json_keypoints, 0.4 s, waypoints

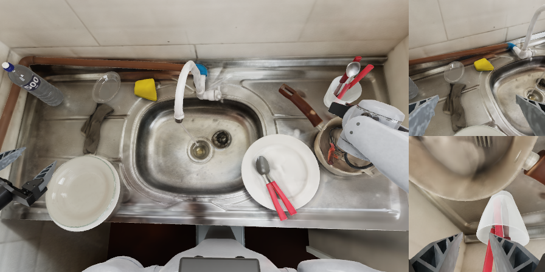R 398 -367 163, 45 -37 -81, 46 88 -14, 27. L 253 403 285, 76 -29 -58, -37 -93 -1, 83. Camera 157 1 837, 26 5 -97, 0 -100 -6
{"right": {"points": [343.6, -323.4, 261.0, 386.9, -387.8, 166.6, 408.4, -346.8, 160.0]}, "left": {"points": [161.3, 438.2, 354.1, 233.9, 355.2, 284.2, 271.6, 450.6, 285.5]}}

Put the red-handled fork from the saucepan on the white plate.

{"right": {"points": [341.1, -337.9, 229.1, 348.9, -385.5, 116.8, 372.1, -345.1, 111.0]}}
